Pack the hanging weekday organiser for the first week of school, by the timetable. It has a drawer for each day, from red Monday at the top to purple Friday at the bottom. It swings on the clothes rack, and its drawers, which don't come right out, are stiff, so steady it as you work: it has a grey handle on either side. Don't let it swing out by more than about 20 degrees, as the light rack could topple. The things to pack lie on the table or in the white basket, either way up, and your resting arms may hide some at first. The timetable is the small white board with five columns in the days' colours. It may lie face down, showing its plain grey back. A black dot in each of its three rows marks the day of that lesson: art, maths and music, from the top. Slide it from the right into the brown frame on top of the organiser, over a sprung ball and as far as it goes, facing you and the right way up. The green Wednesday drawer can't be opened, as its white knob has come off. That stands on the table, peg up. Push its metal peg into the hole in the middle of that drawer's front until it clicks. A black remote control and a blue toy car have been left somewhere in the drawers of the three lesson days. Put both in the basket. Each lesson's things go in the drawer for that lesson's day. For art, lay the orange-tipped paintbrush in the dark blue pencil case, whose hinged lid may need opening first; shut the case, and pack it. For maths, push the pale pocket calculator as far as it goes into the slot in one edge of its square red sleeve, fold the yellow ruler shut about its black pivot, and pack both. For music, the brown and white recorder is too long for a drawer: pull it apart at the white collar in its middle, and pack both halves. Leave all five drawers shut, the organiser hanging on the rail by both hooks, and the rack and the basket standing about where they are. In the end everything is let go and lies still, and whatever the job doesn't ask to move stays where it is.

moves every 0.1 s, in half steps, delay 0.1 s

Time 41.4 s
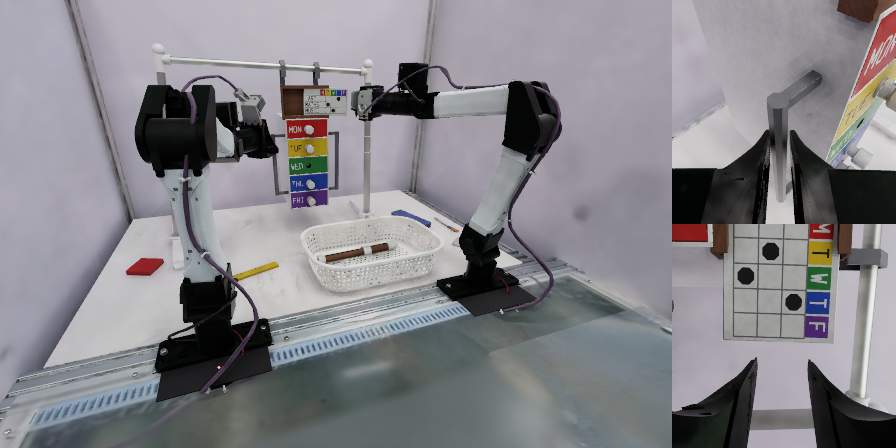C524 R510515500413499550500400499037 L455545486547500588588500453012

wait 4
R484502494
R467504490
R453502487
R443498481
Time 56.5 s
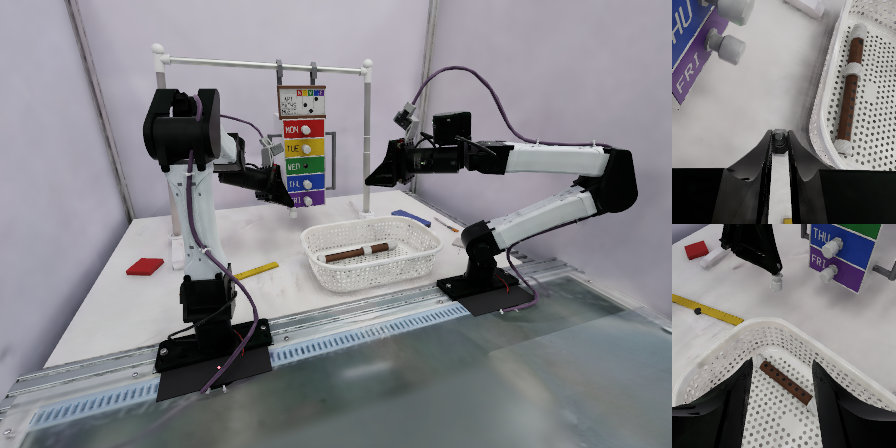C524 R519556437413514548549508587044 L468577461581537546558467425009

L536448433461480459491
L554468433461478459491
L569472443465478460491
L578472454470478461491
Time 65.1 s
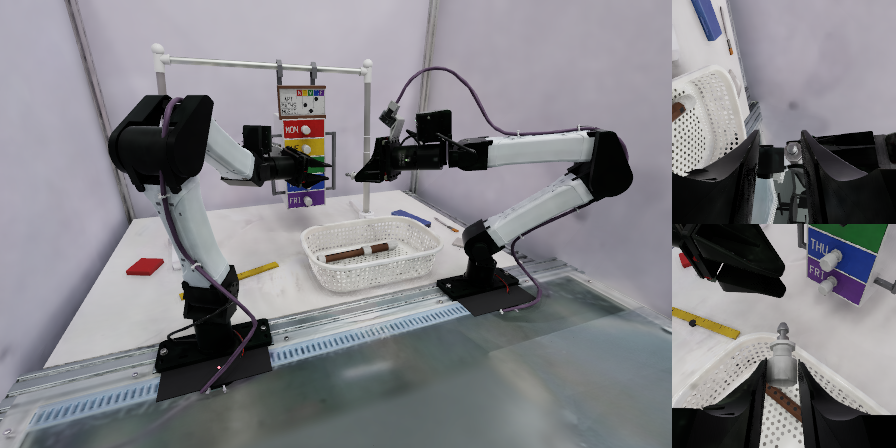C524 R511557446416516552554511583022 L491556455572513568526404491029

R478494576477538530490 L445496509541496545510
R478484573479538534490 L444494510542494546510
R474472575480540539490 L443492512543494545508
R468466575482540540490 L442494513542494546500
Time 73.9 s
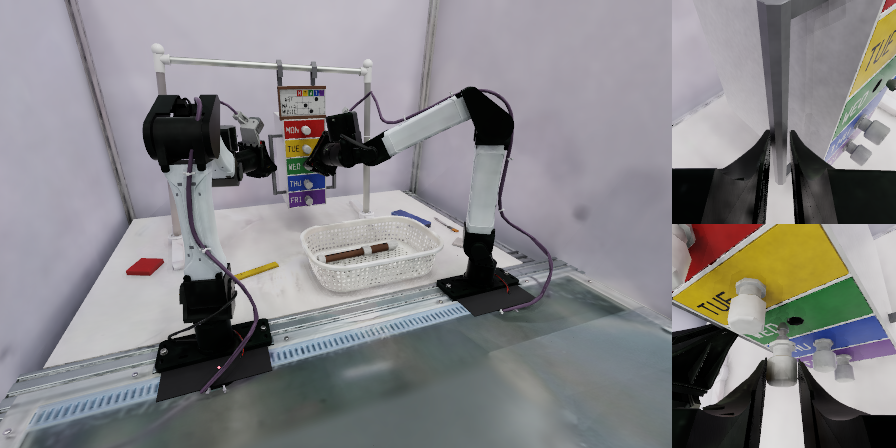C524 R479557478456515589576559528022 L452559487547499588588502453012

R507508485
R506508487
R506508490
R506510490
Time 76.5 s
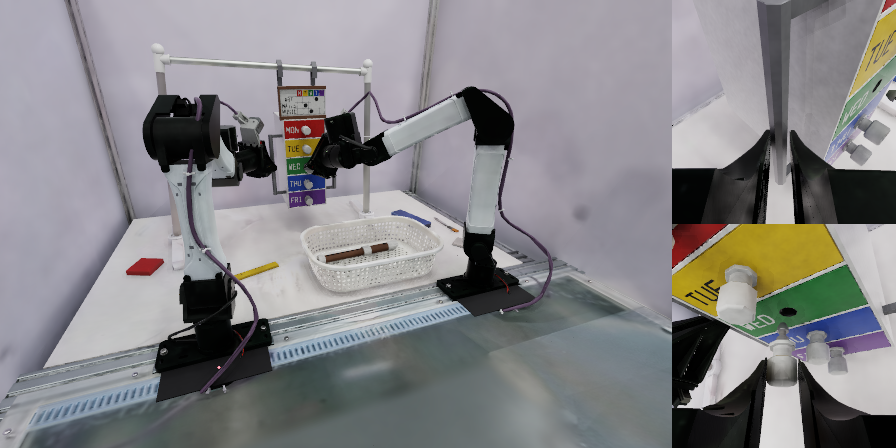C524 R480559478456518588578557527022 L452559487547499588588502453012

R492490525502506504490
R492492525502506504490
R493494520
R497496513
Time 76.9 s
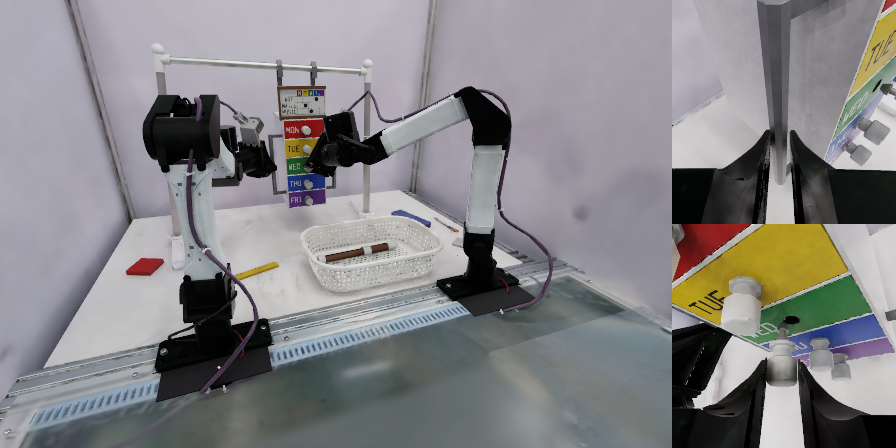C524 R479559480458518589578558525022 L452559487547499588588502453012

R498494506
R499492504
R499492504
R500492503
R500492503
R500492503
R500492503
R500492503
R500492503
R500492503
R498494509
R498494514
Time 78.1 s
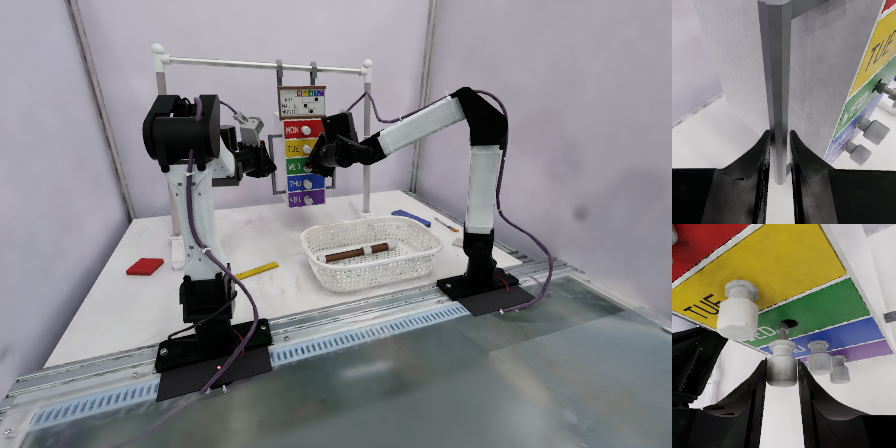C524 R478559480458518589578558525022 L452559487547499588588502453012

R496494520
R493494523
R498490533503504505490 L511504493497506497490
R506484539505506507490 L522510487495512496490
R512480544506508508490 L535514480491518495490
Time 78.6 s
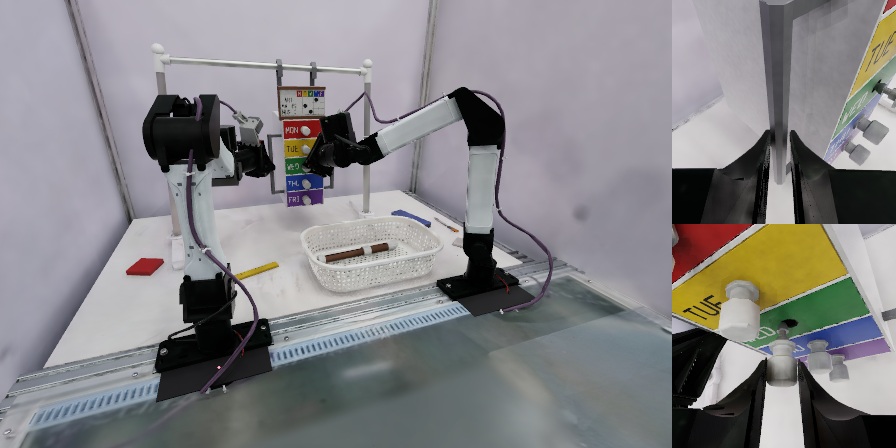C524 R477559481458518589578558525022 L451558488546499589589503454012

R518474550505512510490 L543518474490524494490
R523470556507514511490 L553522469487528494490
R528464563508518512490 L561526462485534493490
R533460570508520515490 L570530454484538491490
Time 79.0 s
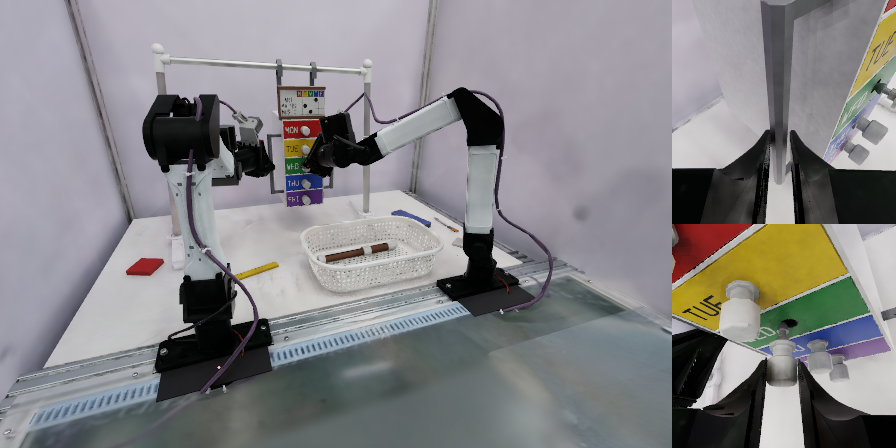C524 R477559481458517589578558525022 L451558488546499589589503454012

R537456574510524516490 L578534448481542492490
R537456574510524516490 L578534448481542492490
R536456572510524516490 L577534450481542492490
R529464561510518513490 L565528458484536491490
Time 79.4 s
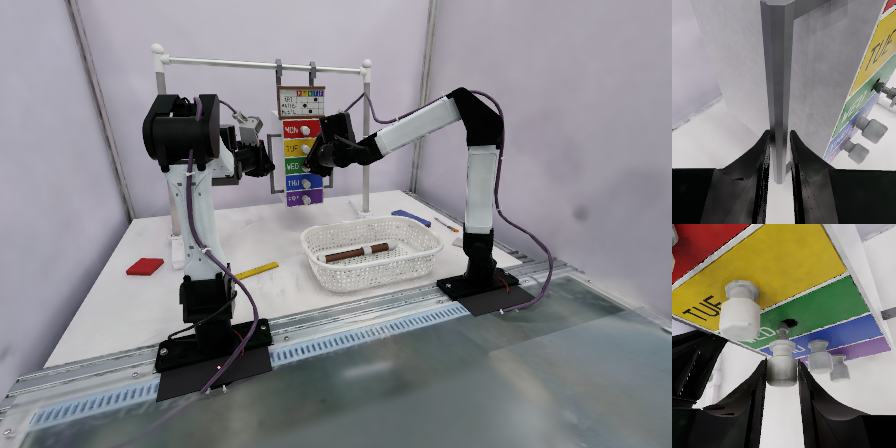C524 R477559482459517589578558525022 L451558488546499589589503454012

R524470552507514511490 L553524466488528492490
R523470551507514511490 L554524467488528492490
R519476542506510508490 L545520472491524495490
R516480537505508507490 L537516479491520495490
R513482532503506505490 L531514482494516495490
R511484530503506505490 L528512482494516495490
R508486528503504505490 L524510487495514496490
R506490524502502504490 L520508488497510497490
R504492519503500503490 L515506492497508497490
R503494515502498501490 L510504495498506499490
R501496514 L507504495500504497490
R501496514 L510504495
R503496515 L510504495
R503496515 L510502495
R503496515 L510504495
R503496515 L510504495
R501496514 L510502495
R501496514 L507502495
R501496514 L507504495
R503496515 L507504495
R501496514 L507504495
R503496515 L507502495
R501496514 L507502495
R503496515 L507504495
R504496508 L507504495
R506496502502496501490 L507502495
R510496498 L507504495
R511498493 L507504495
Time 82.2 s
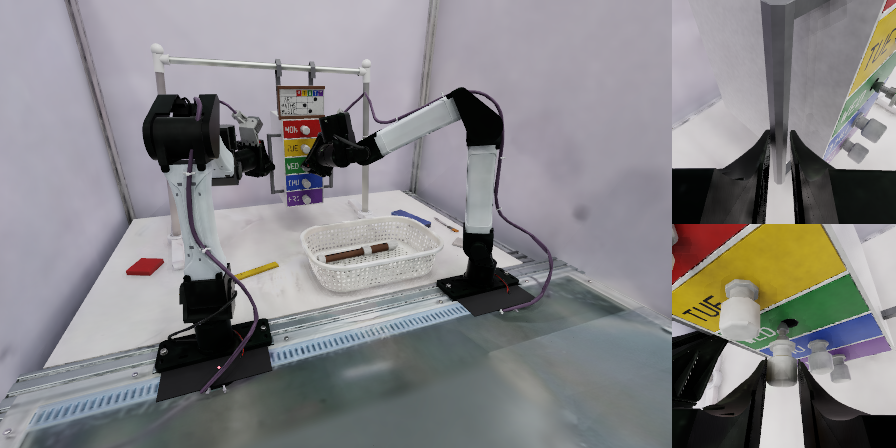C524 R477559482459517589578558525022 L451558488546499589589502455012

R511498493 L507502495
R511498496 L507504495
R511504496501496498490 L507504495
R513510498500496497490 L507504495
R513510498 L507502495
R514510499 L508502496
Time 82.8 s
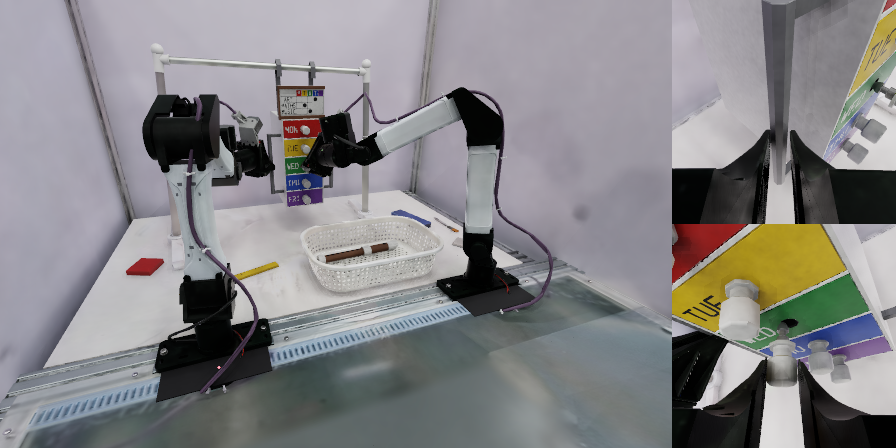C524 R477559482459517589577558525022 L451558488545499589589502455012

R513510498 L508504496
R513510498 L507504495
R513510498 L507504495
R513510498 L508504496
R513510498 L507502495
R513510498 L507504495
R513510498 L508504496
R513510498 L508502496
R513510498 L507502495
R513510498 L507504495
R513510498 L505504497
R513510498 L508504496
R515510492498494496490 L508504496
R517510486498494496490 L508502496
R520512480498492496490 L508502496
R520512480498492496490 L505502497
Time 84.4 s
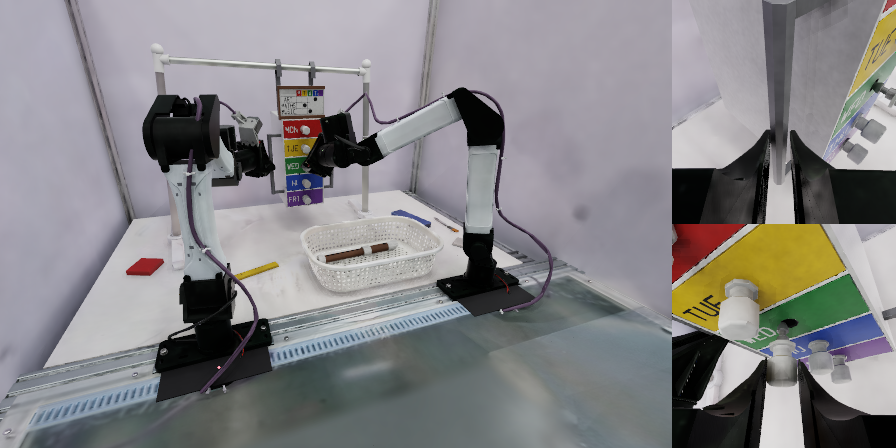C524 R477559481458517589577558525022 L451558487546499589589501454012

R517512483498494496490 L504502498
R514512486500494494490
R518516489500496494490
R521518491498496493490
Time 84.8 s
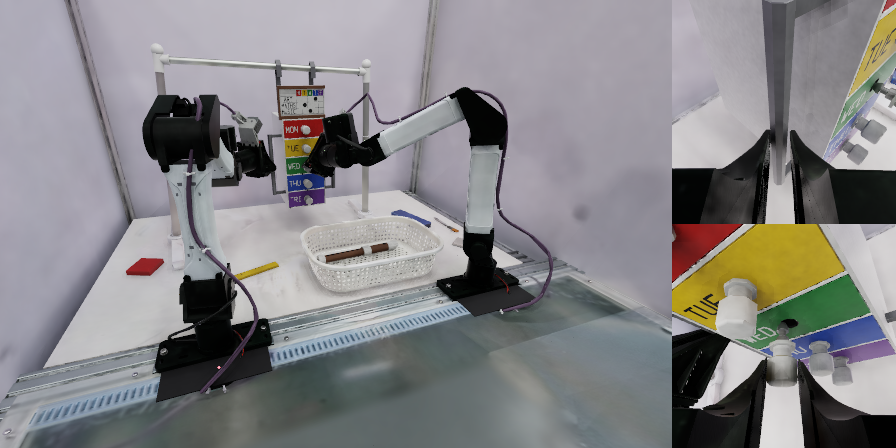C524 R478559481457517589577559526022 L452558487547499588588499453012

R521518491498496493490
R521518491496496492490
R521518491496496492490
R519518490496496492490
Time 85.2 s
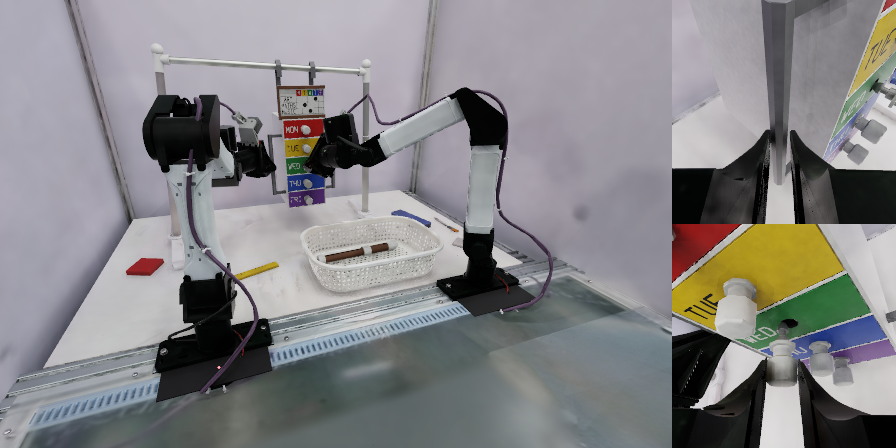C524 R478559481457516589576559526022 L452558487547499588588500453012

R519518490498496490490
R521518491498496490490
R516516490498496493490
R506514487498494493490 L495500503
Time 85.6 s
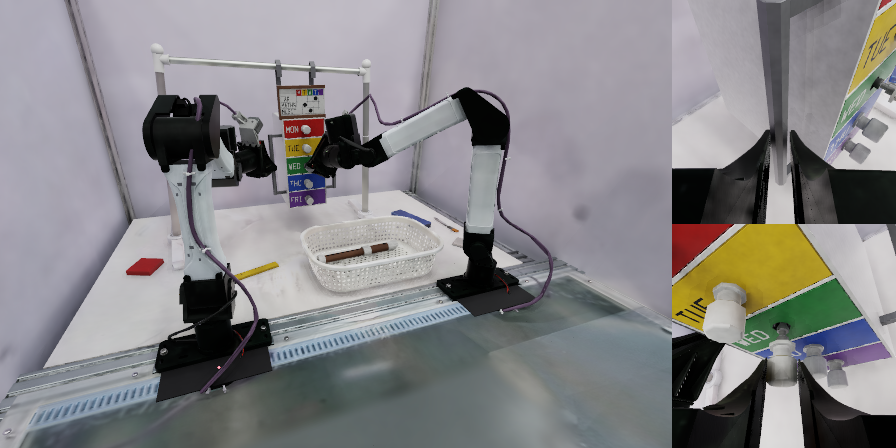C524 R481559481458517589577559525022 L452558487548498588588500452012

R501514490498494493490 L495500503
R496512492498496493490 L495500503
R496514492498496493490 L495500503
R496512492498496493490 L495500503
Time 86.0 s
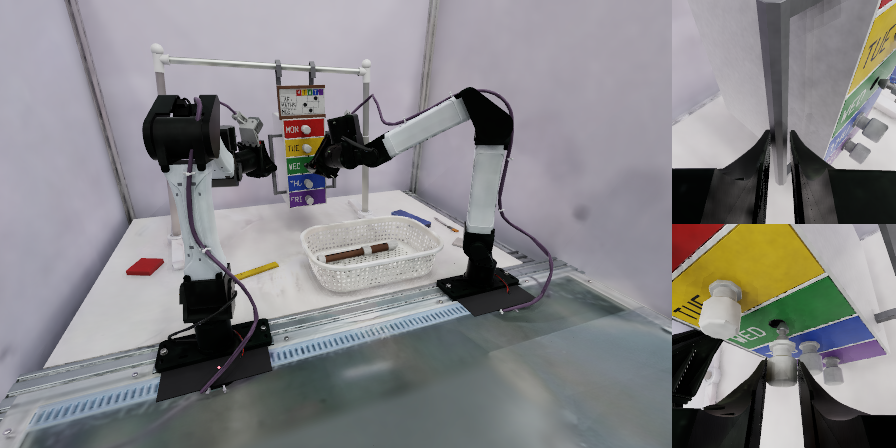C524 R481560481458517589577558525022 L452558487548498588588500452012

R495510493500496494490 L495500503
R498506496 L495500503
R498504499 L495500503
L496500502
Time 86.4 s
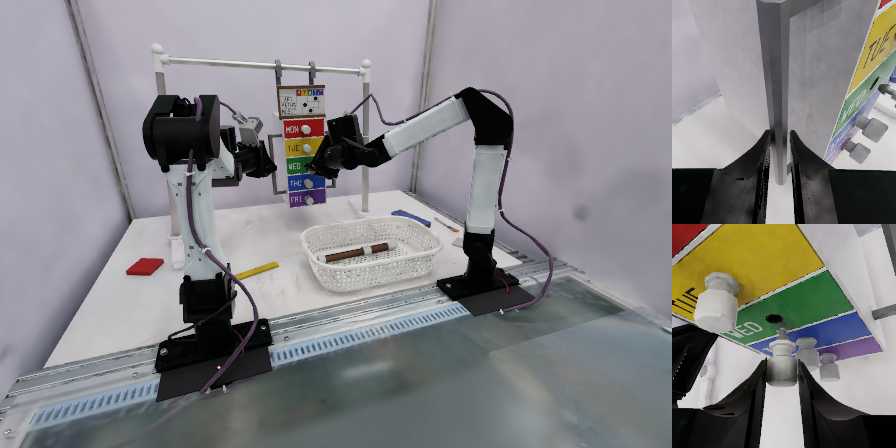C524 R481561480457518588578557526022 L452558487548498588588501452012

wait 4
R493496502
R486494504500500503490
R484492510
R484492515500502503490
R483492514
R479492516
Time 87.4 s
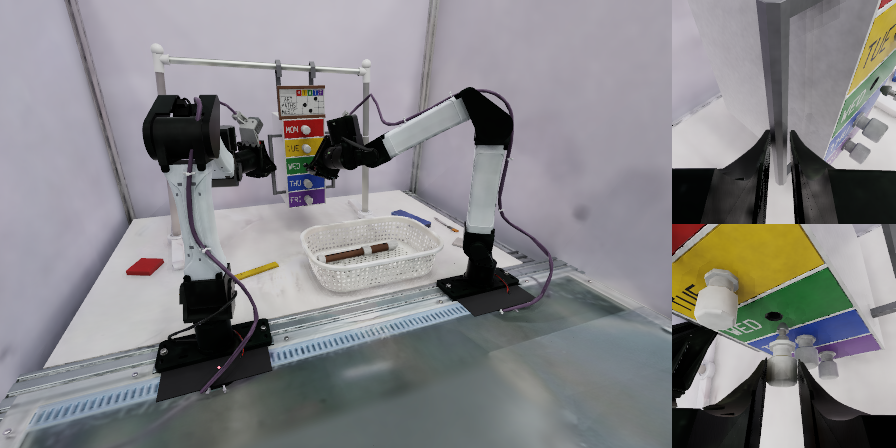C524 R481561480457518588578556526022 L452558487548498588588501452012

R479492522500504503490
R480492527500504503490
R480492530502506504490
R485494524500506503490
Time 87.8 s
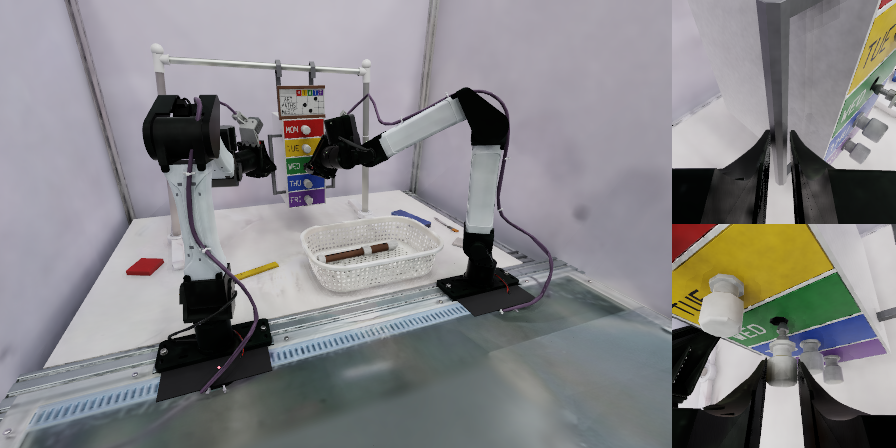C524 R479560481457518588578557526022 L452558487547498588588501453012

R488496521
R492498519
R491500516
R491500516
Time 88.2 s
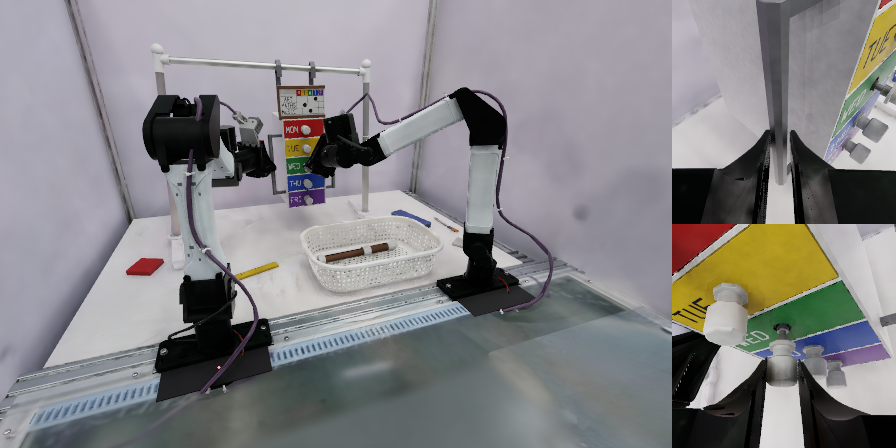C524 R479560482457518589578557526022 L452558487547498588588501453012

R491500516
R491502514
R495502506
hold
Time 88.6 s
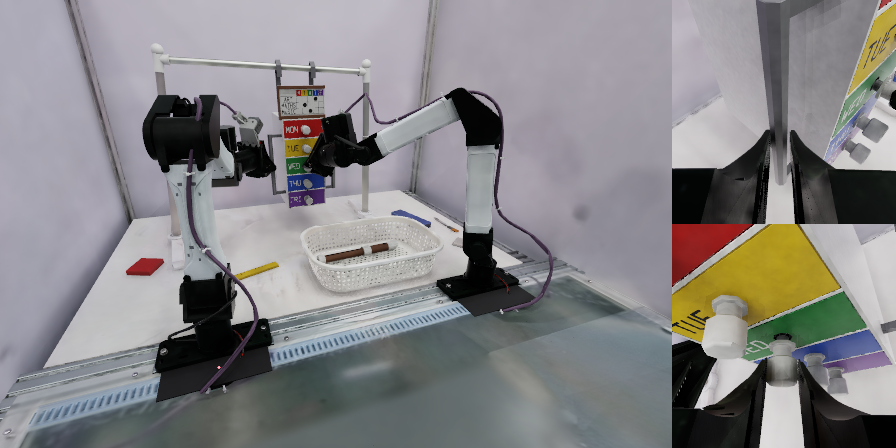C524 R478559484459518589578557525022 L452558487547498588588502453012

hold
hold
R497502503
R498500506
R501494517502502504490 L514506493496508499490
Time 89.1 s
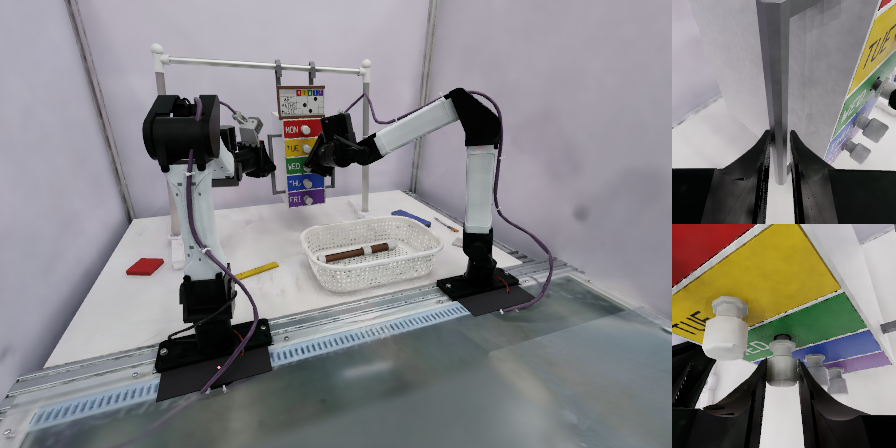C524 R478559485459518590578557524022 L452558487547498588588502453012

R506488526502506507490 L529510485493514496490
R513480534505510510490 L541514477490522497490
R519474540507512511490 L551520470488528495490
R526468543507516514490 L562524461485534496490
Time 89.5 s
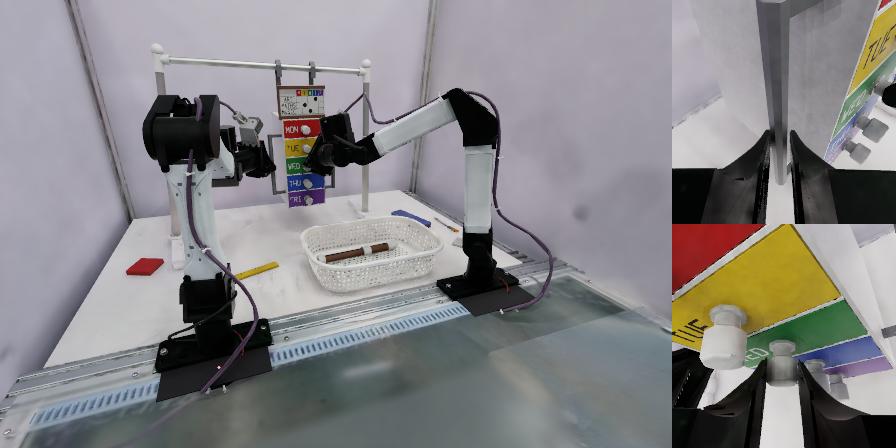C524 R477559486460517590578557524021 L452558487547498588588502453012

R531462553510520516490 L574528453482540493490
R538456561510524519490 L585532443480546493490
R544450569512528520490 L595536434477554491490
R542450567512526520490 L595536434477554491490
R542450567512526520490 L594536435477552491490
R533460554510520516490 L578530448481544492490
R525468542507516514490 L562524461484534494490
R525468542507516514490 L562524461485534496490
R518474534507512511490 L550520469488528495490
R515480526505508510490 L539516475490522497490
R512484520504506508490 L531512482491518498490
R510486519503506505490 L530512483491516498490
R508488515503504505490 L524510487494514498490
R507492511502502504490 L519508490496510499490
R505494507 L514506493496508499490
R502496504500498503490 L510504495497506500490
R500500500 L504502498497502500490
R498502496500496500490 L500500500498500499490
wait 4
R500500497499496502519
R500500497500498500519
R501500498500498500518
hold
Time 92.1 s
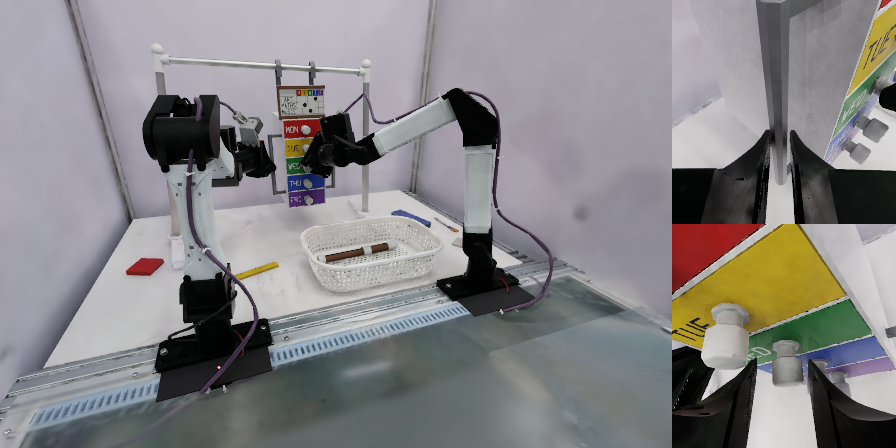C524 R477560485458518589578558525039 L452558487547499588588502453012

hold
R504500501
R504500501
R513502472 L500500500500500500528
R522504443 L500500500500500500528
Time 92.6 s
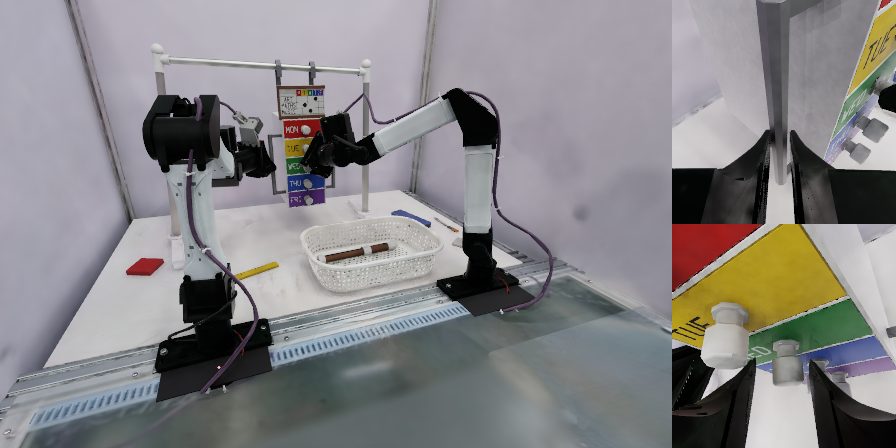C524 R477560485458518589578557525039 L452559487547499588588501453013

R522498443 L500500500500500500526
R527484428503498503500 L495492503
R529484425504494501500 L492490504504498501500
R524490434505480497500 L477490478506498502500
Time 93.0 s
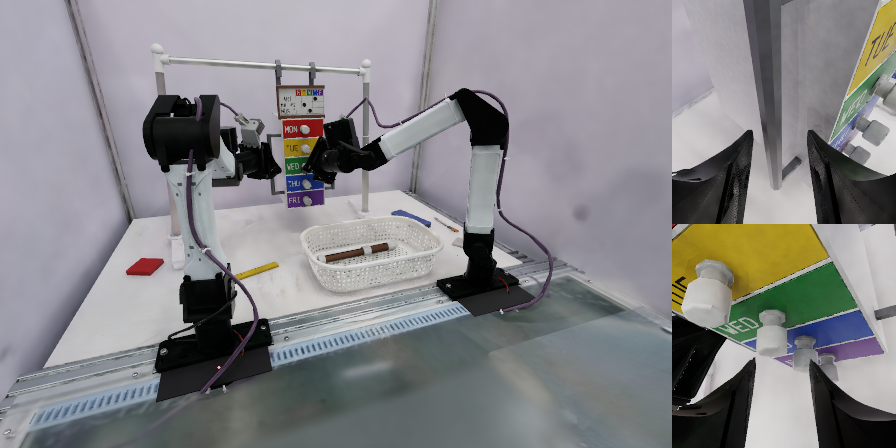C524 R480564476456520588579555527040 L453560486549501587587500451039

R513486448510466495500 L465490452506498502500
R502482467512458495500 L454500427500500506500
R492486472514452493500 L450512413496502507500
R491484479512460495500 L461520428494504508500
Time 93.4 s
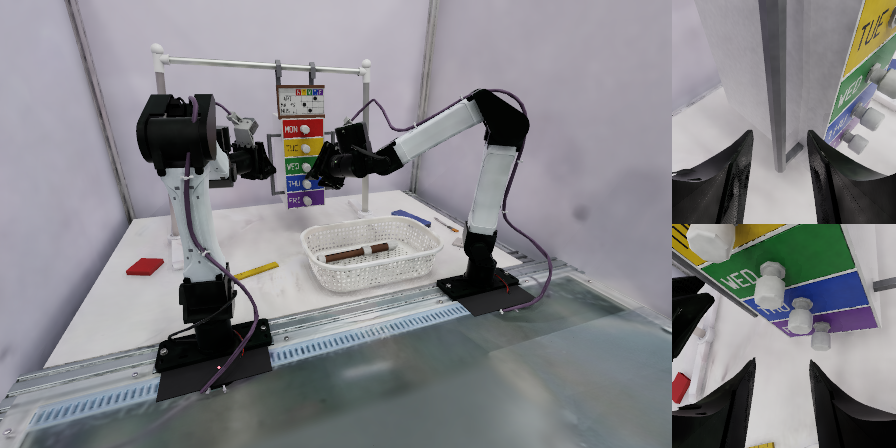C524 R483566470443521580576551540040 L448557479548500588588501452039

R488480480514460496512 L469548429486508514500
R487476476513462498512 L471570429477512517500
R489476475513460498509 L466582419471514522500
R491474479513468500500 L473572433475512518500
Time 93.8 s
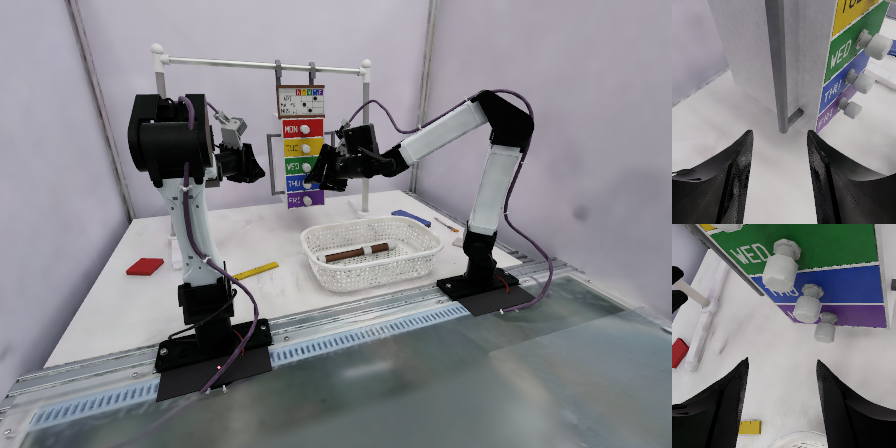C524 R482568468432522570570546554051 L442560469550507586586505449039

R493474481513468500500 L477574428472514518500
R491476479513466500500 L480582425469516518500
R494476479513464498500 L472588416468516520500
R494474482513470500500 L477570428473514516500
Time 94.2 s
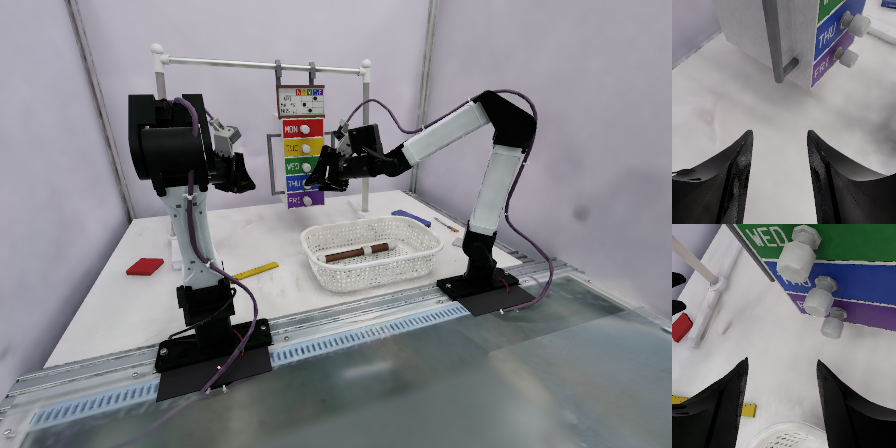C524 R482569467424524560564543564051 L437568460553522582583506445039

R494476479513468500500 L480562428476516516513
R494482476513466498500 L480556425477518517513
R495484478511462496500 L475558416475520521509
R497482479511468499500 L482548425479518516500
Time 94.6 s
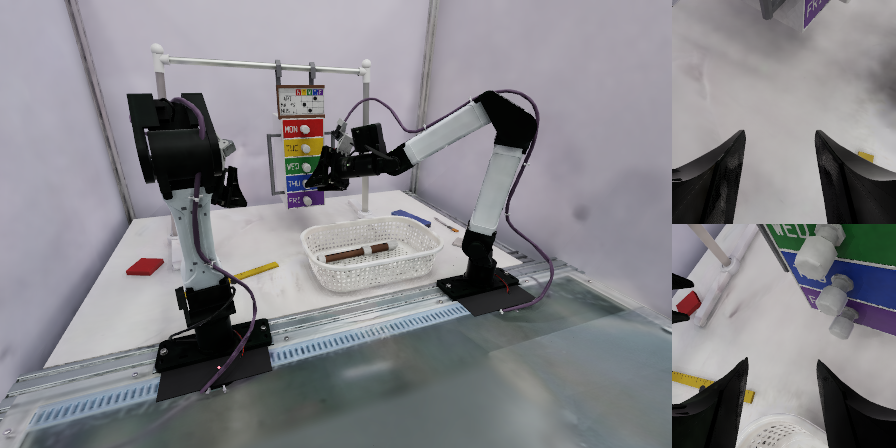C524 R482569465417524550556540573051 L431575451553536577581507441051

R497484476511468496500 L488552422477520515500
R495486472511466496500 L487558416476520513500
R496488473511462493500 L480564409473520514500
R497486479510468495500 L487558423475518508500
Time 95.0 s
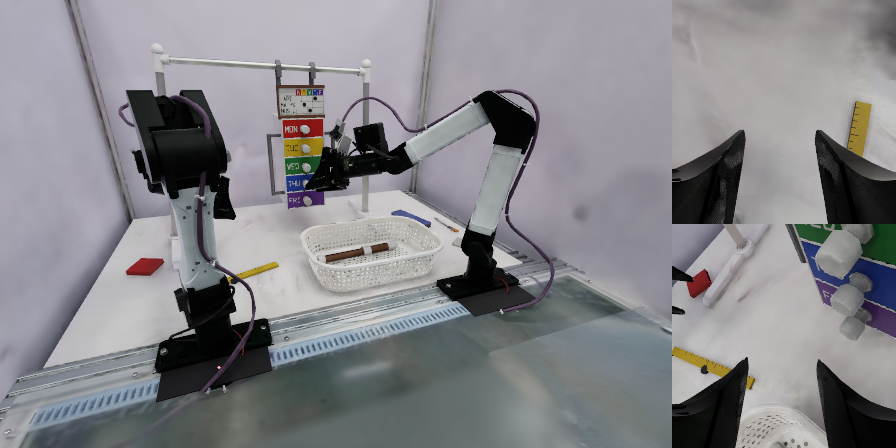C524 R482570463411525539546537581051 L427580441553548570576510436051

R497486479510468495500 L486562420473518511500
R492482478511466496500 L485562416471518512500
R491480479512462495500 L475564408469516515500
R490476484513468498500 L481556421473514511500
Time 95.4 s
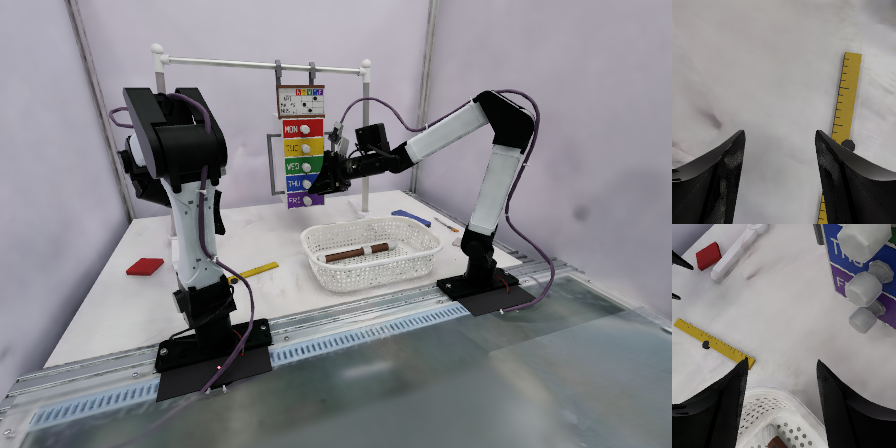C524 R483571461408528527536533587051 L423587431553558562572509431051

R487478484511466496500 L485556419471516512500
R487490481510464495500 L483556415471518512500
R487496481509462492500 L477560407467518514500
R490494484508468494500 L483554418471516509500
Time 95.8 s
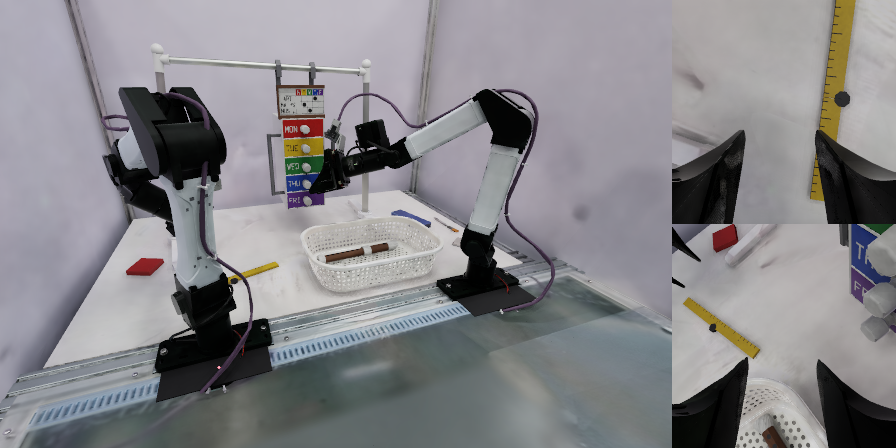C524 R482571459406530515524530592051 L417593422549569553567509427051

R491494482508466494500 L487556416469516508500
R491492482510466495500 L491556414471516507500
R492492485510468495500 L491558411469514505500
R492494485507470495500 L500556413469514503500
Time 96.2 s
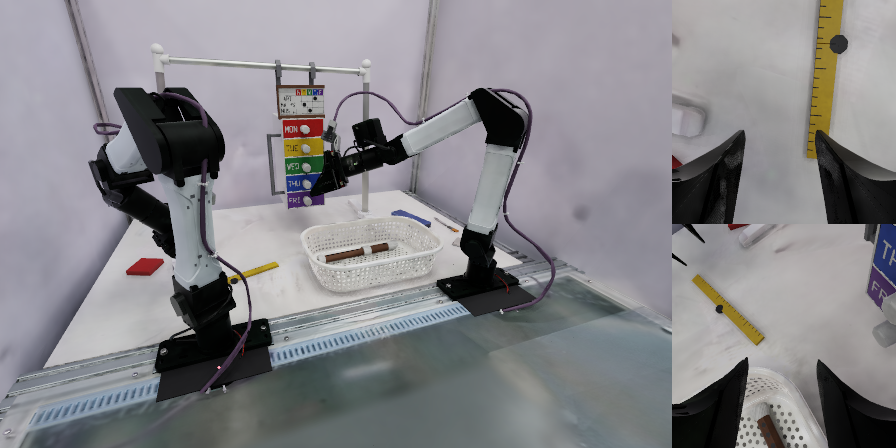C524 R482572458406533504513527596051 L411598413543578545563510423051

R493494486505474497500 L508548428473514498500
R494496482508466494500 L518536445478510492500
R494500479511456491500 L525528458482508487500
R495502475510446488500 L530524465485504484500
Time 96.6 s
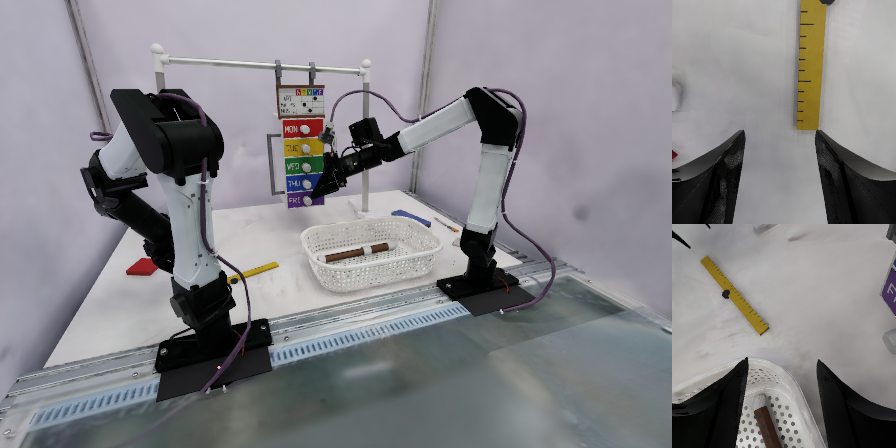C524 R482573456407536493502524597051 L409602409540583538559509420051

R497506469512440486500 L533520467486504483500
R504512464510440485500 L531520469486502483500
R508514460507442485500 L531520469486502483500
R511512462505450488500 L529518472489502485500
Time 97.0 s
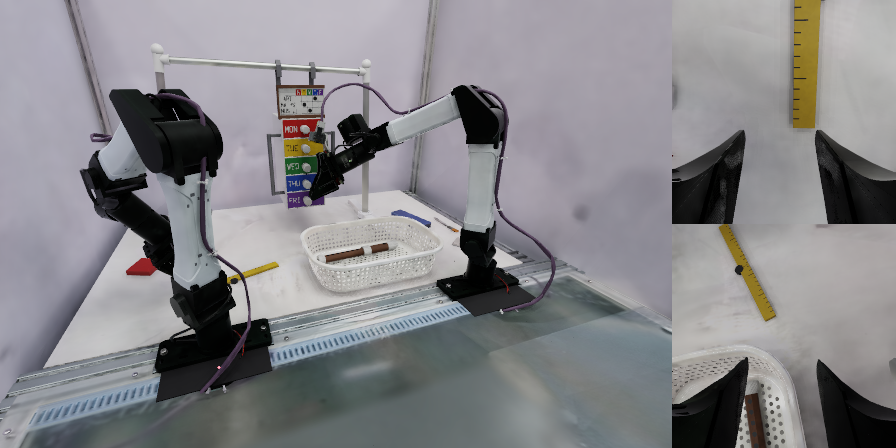C524 R480574455414543474480518596051 L410603407543583536559505419051

R513510463503452487500 L521508481492500491500
R514510462503452487500 L511502491
R511506465501456490500
R511504465498466493500
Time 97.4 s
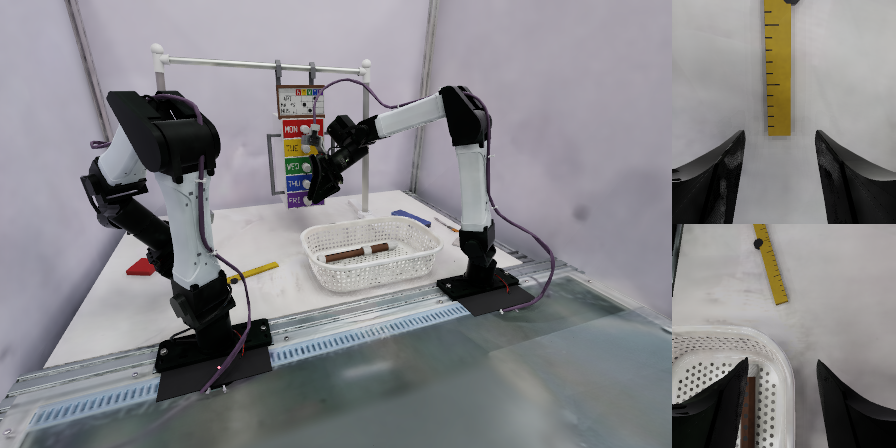C524 R481575454423550461463515592051 L413604404547582532558499419051

R513502466494476495500
R509494471494484498500
R504488477494488500500
R500486482493490502500
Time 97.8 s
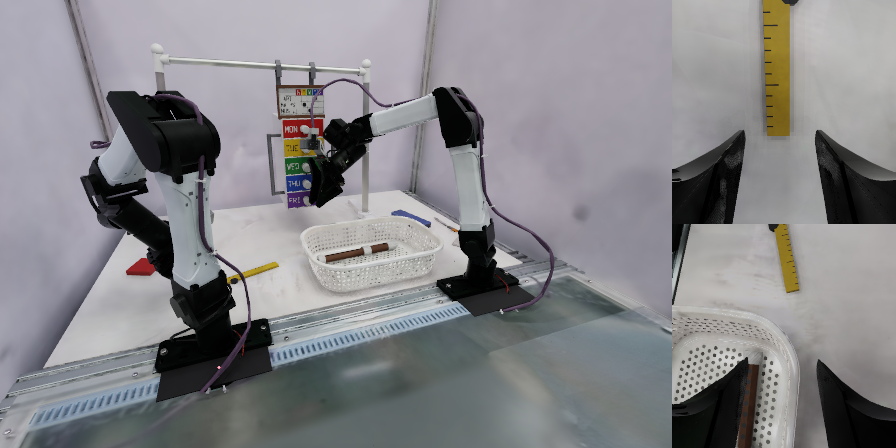C524 R483577452427552456458516589051 L413604404547582532558499419051

R499486483493492502500
R497486485493494502500
R498494487494496500500
R499498492
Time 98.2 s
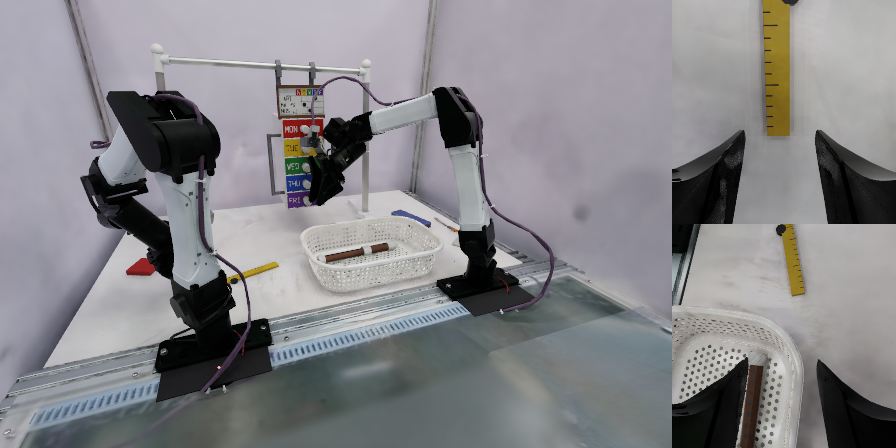C524 R483575451428551453455518588051 L413604404547582532558499419051

R498500493
R498500496
hold
hold
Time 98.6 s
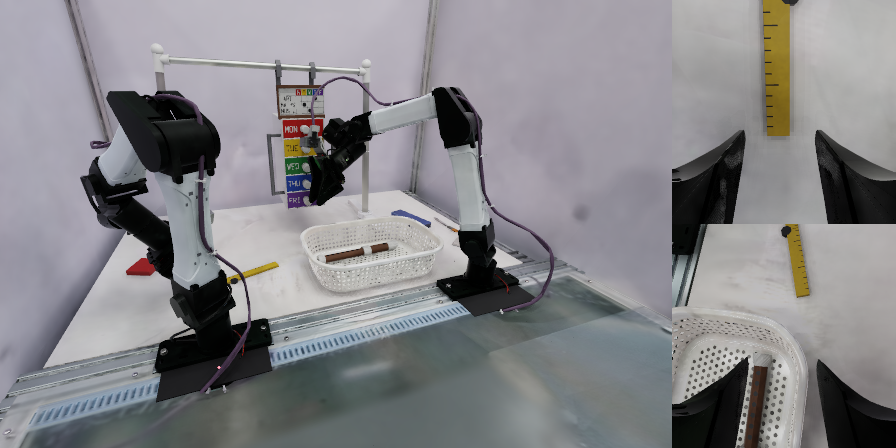C524 R483576450428550452455519587051 L413604404547582532558499419051

L497514503
L497528503
L497538503
L493540505
L491538508
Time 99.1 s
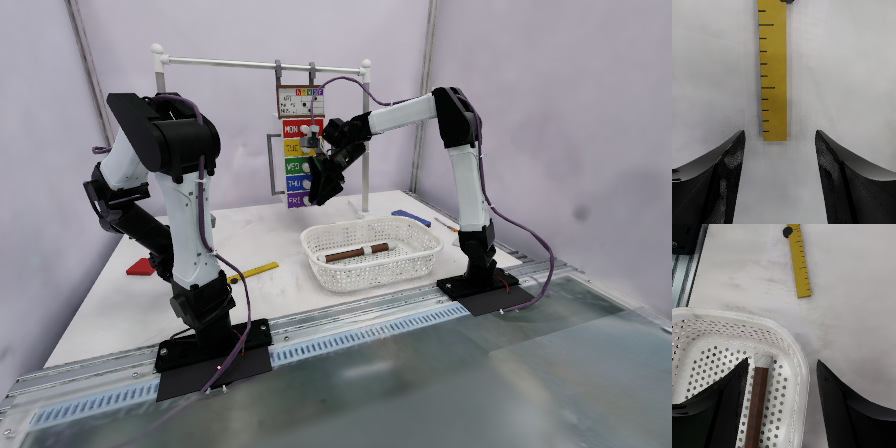C524 R483576450428550452454519587051 L414608404546582533559499419051

L491528508
L492524506
L493524505
L496526505
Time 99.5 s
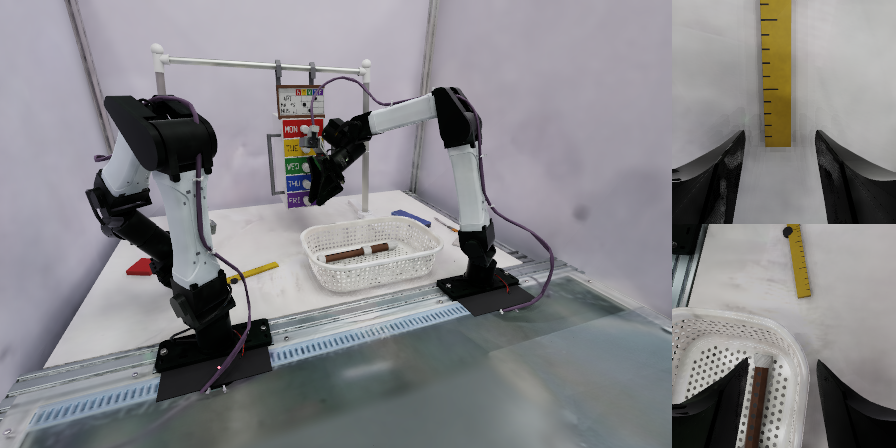C524 R483576450428550452454519587051 L413611404545583533559500419051

L497528503
L496528505
L496522505
L496516505
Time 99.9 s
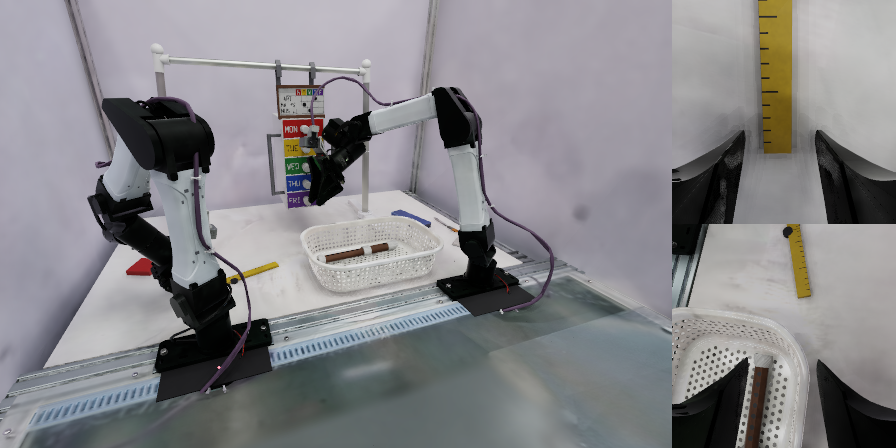C524 R483576450428550452454519587051 L413614404546583533559500419051

L497510503
L499508502
L500506500
L500504500
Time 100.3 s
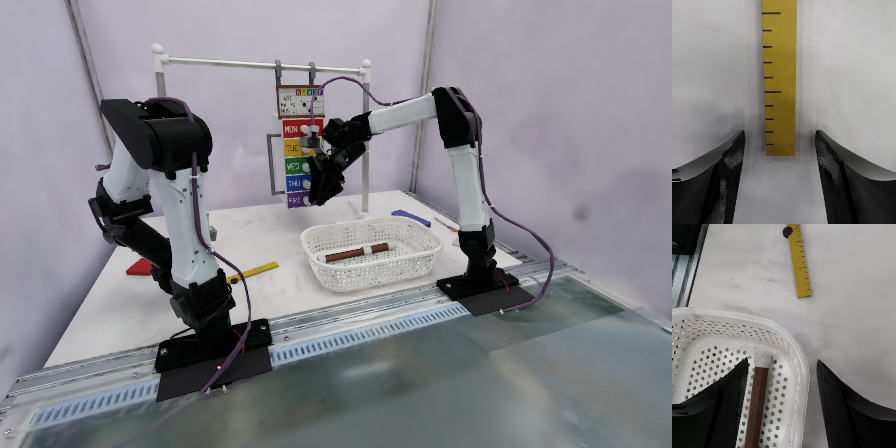C524 R483576450428550452454519587051 L412615405546583533559500419051

hold
hold
hold
L500500500500500500460
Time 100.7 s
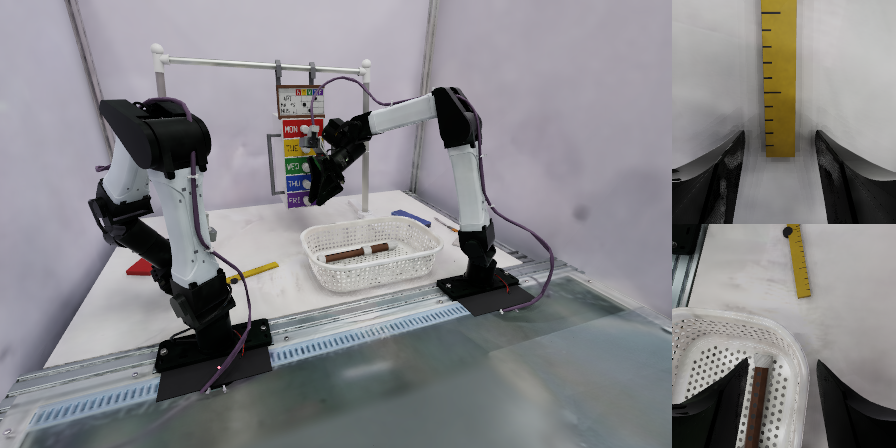C524 R483576450428550452454519587051 L412615405546583533559500419051

L500500500500500500460
L500500500500500500460
L499500502500502500479
L499500502500502500479
